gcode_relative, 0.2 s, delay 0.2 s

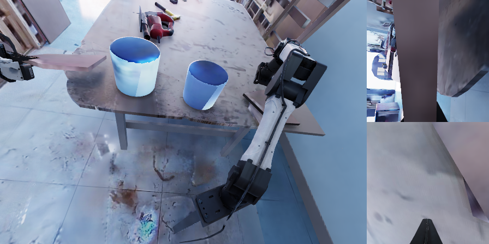R 426 -733 53, 36 -23 -90, -75 50 -43, 0. L 588 159 105, 52 -80 -28, -37 8 -92, 11. Camera -28 -34 507, 51 -39 -77, -37 -91 21

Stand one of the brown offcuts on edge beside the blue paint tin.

T2 G91 G1 X0.1 Y-3.4 Z16.5 A-2.3 B2.3 C2.0 S0.0
